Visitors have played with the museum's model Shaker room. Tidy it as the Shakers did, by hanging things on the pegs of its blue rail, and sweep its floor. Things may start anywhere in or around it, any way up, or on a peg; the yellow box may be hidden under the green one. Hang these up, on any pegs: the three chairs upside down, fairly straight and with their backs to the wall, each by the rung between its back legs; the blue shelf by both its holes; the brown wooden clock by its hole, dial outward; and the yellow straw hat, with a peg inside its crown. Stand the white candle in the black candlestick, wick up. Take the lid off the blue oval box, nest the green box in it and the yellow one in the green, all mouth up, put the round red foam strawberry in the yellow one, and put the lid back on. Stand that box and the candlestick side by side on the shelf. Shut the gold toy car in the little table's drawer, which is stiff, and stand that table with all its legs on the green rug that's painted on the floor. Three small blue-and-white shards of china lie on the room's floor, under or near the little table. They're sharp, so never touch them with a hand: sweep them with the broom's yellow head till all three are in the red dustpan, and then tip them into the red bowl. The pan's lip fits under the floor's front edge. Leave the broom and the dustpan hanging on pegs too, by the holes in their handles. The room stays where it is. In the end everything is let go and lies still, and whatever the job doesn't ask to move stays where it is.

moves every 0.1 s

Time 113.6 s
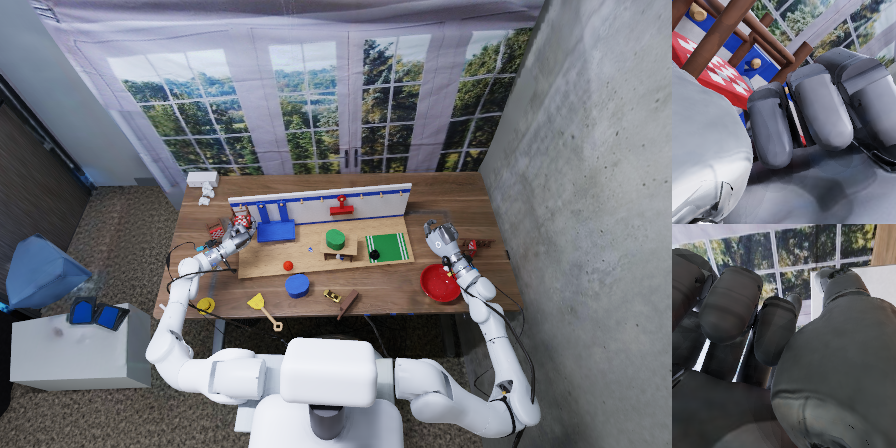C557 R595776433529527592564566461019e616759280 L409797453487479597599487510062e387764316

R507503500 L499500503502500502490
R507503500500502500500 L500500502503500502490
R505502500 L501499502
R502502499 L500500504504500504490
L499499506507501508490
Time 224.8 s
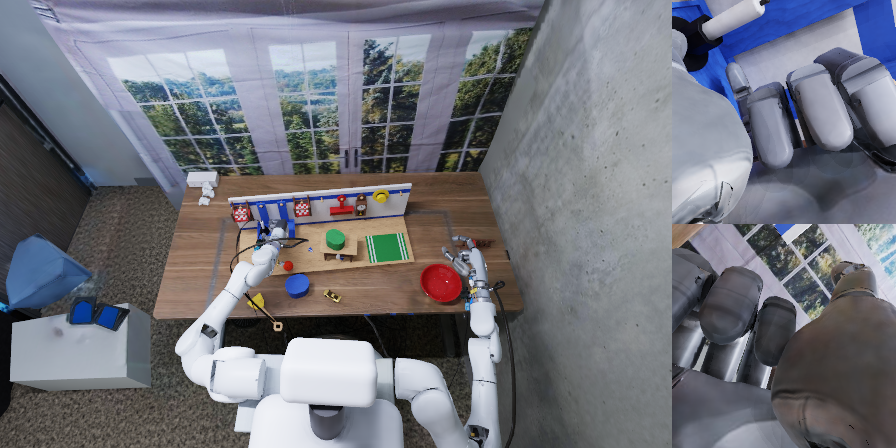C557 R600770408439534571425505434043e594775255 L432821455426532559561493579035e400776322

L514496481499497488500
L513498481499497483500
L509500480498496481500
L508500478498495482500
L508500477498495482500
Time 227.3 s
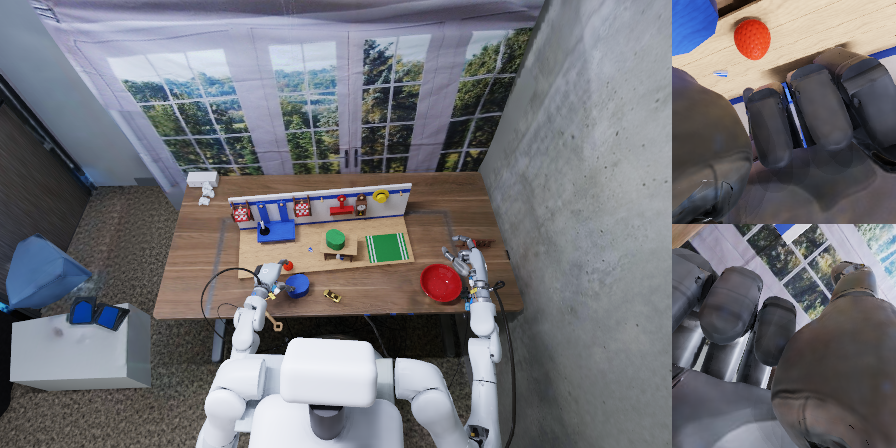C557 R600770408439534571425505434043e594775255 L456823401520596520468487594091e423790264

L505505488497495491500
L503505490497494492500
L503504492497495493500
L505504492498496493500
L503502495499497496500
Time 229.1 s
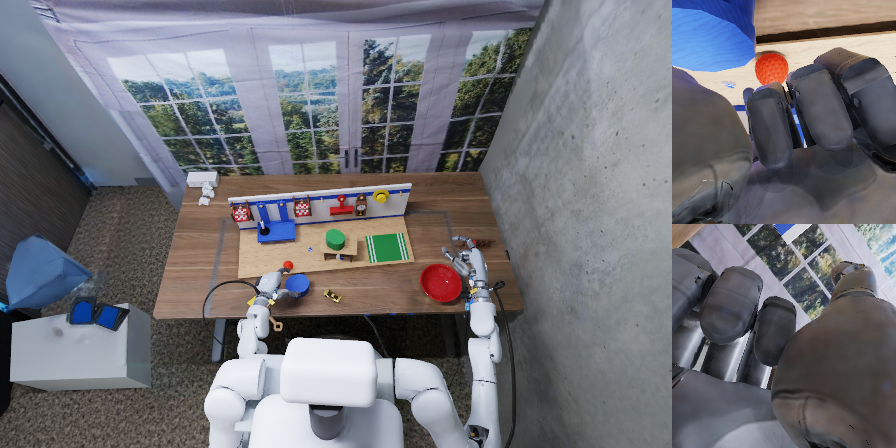C557 R600770408439534571425505434043e594775255 L460829396537591517456501590091e431790258

L508523503
L506519503
L505508502500500500488
L504500501500500500488
L502498501500500500460
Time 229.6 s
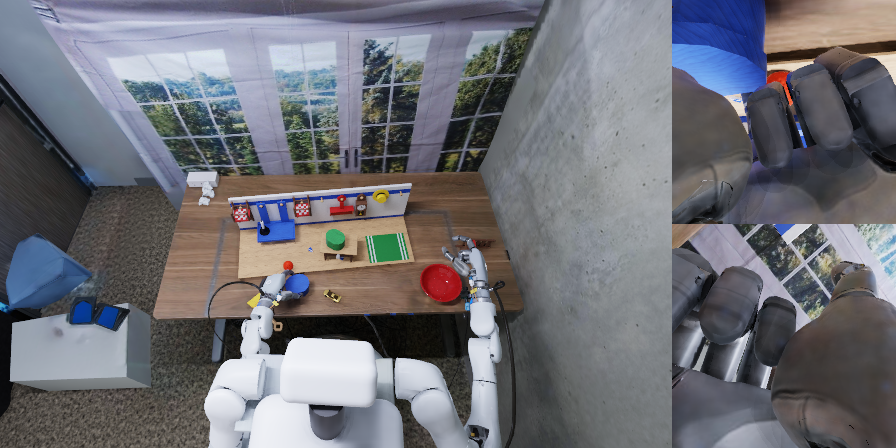C557 R600770408439534571425505434043e594775255 L462834397537591516457501590079e431791259

L501499501500500499460
L500500500499500499460
L499501500499500500460
L499500500500500500460
L499493500
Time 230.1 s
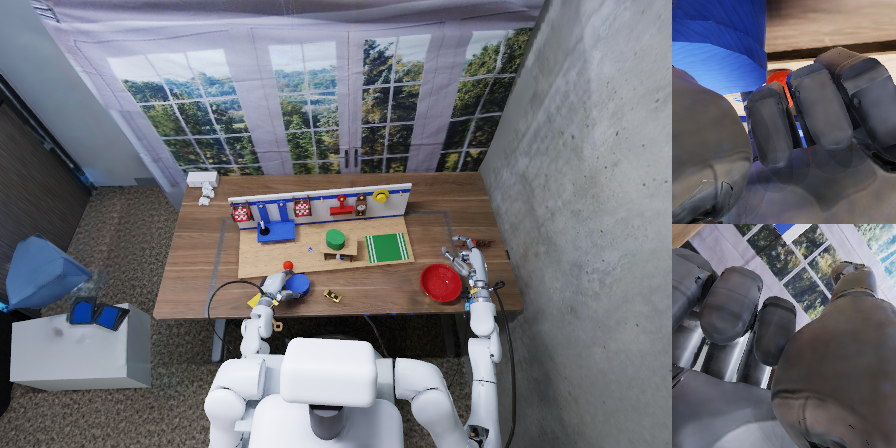C557 R600770408439534571425505434043e594775255 L462833397538591516458502591077e431791260

L499485500
L499479500
L499477500
L499485500
L499495500
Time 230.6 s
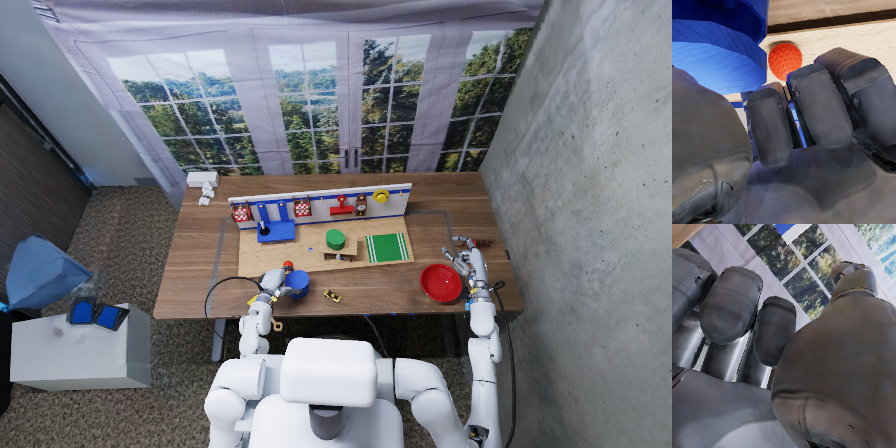C557 R600770408439534571425505434043e594775255 L462825398538591516458502591076e430790259

hold
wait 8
L496497497505499499490
L491493495510498498490
L479501486512497497490
L470508480513495495490
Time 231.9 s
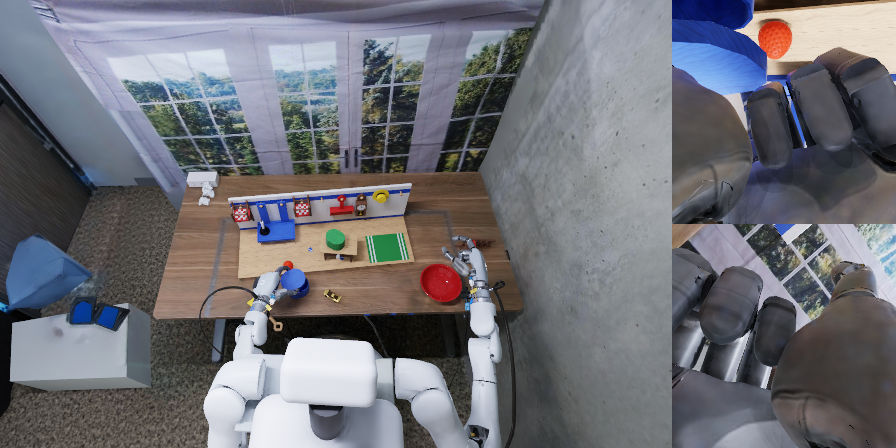C557 R600770408439534571425505434043e594775255 L457822396542585532455489588076e430787252

L474512482507496497490
L475512483504496496490
L472506486507496493490
L464511483506496493490
L476509488503497497490
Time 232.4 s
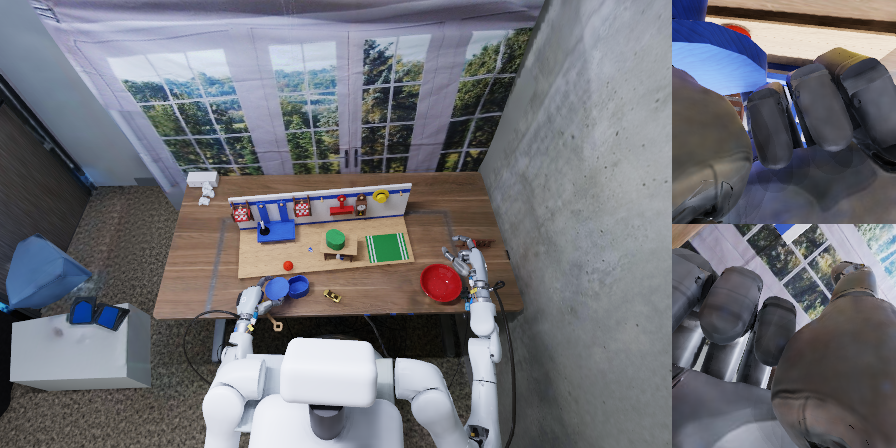C557 R600770408439534571425505434043e594775255 L443826388548576544447484583076e427781245

L475506490501497496490
L472502490502497492490
L462506488502496492490
L475505492501498496490
L474503494499497496490
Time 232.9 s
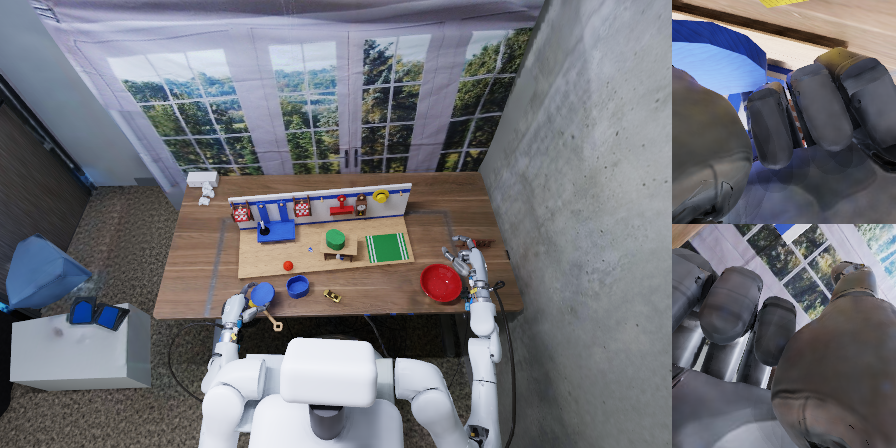C557 R600770408439534571425505434043e594775255 L430828384554569549441489580076e424779244

L470499495498496492490
L462502493497495492490e485494500
L476501496498498496490e488496500
L477502498496497496490
L470499500494494493490
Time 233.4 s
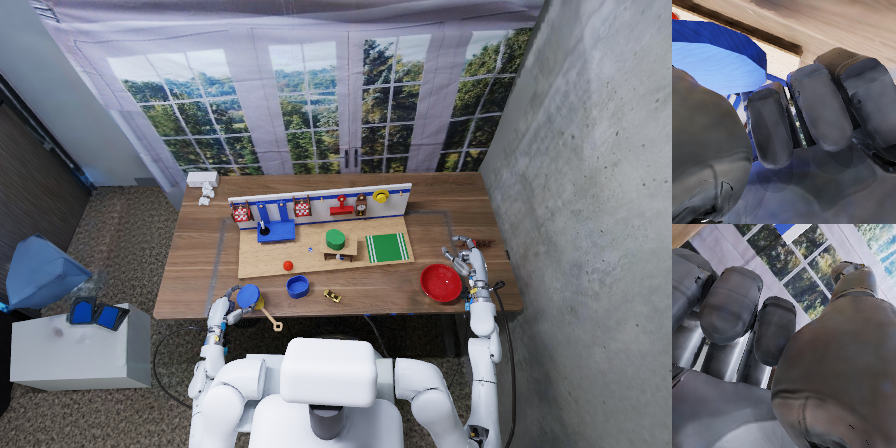C557 R600770408439534571425505434043e594775255 L416829382559565548435503576076e420778243

L465498500493492494490
L466498502492491496490
L466499504490489497490
L478497504493492498490
L482496505494491500490
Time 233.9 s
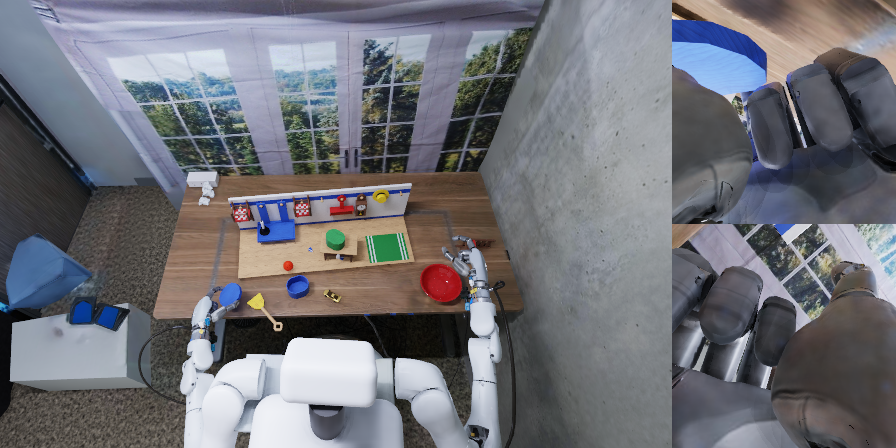C557 R600770408439534571425505434043e594775255 L400830383554570547423518562076e420778243

L478500507491488502490
L478500508490486505490
L483500510491487506490
L489502509493487508490
L491503509493488510490
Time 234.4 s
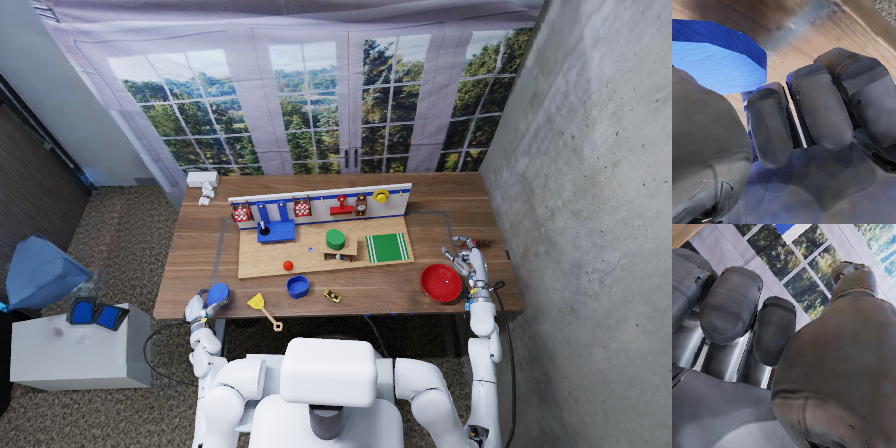C557 R600770408439534571425505434043e594775255 L388833385532584544408516537076e422782248

L496506508494489510490e499512519
L498507508494490511490
L502510507495493509490
L505510508497495507490
L504512505498497504490
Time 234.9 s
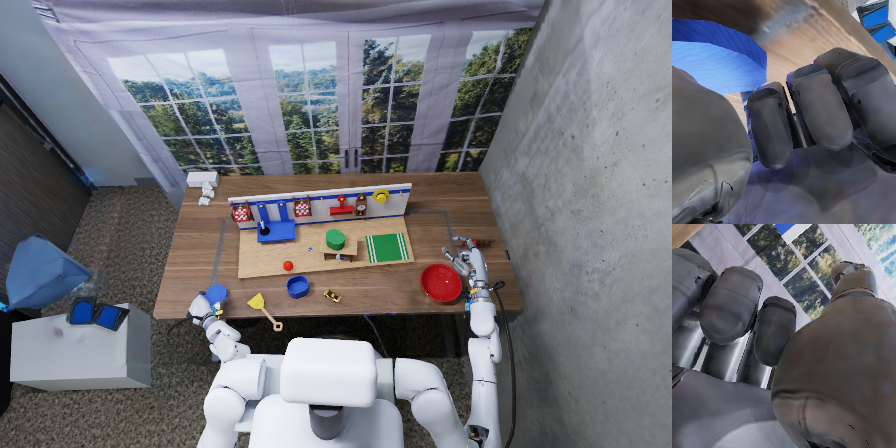C557 R600770408439534571425505434043e594775255 L385839386510591539402502521076e423787256

L505511505
L502510503
L501508502
L501506501
L501506501
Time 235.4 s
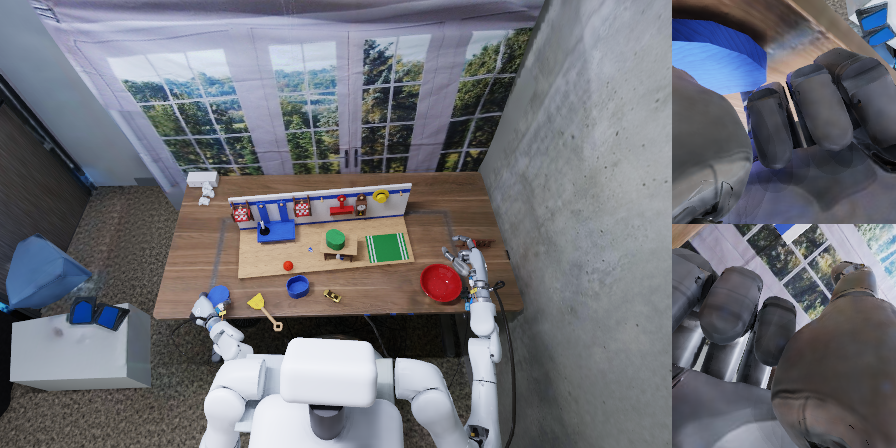C557 R600770408439534571425505434043e594775255 L386843386510592539402502520076e425788257

L501506502
L501507502
L501504502
L502501501
hold
